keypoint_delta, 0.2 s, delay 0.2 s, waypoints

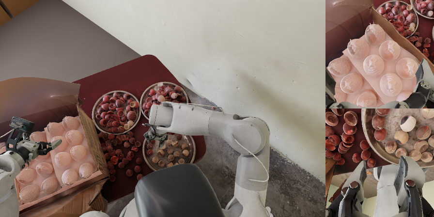R -49 1036 311, -18 98 -10, 98 17 -8, 45. L -448 827 278, 24 58 78, 95 2 -30, 126. Camera 1169, -1 91 42, 100 1 0

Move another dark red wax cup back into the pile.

R549489511506501493497500508
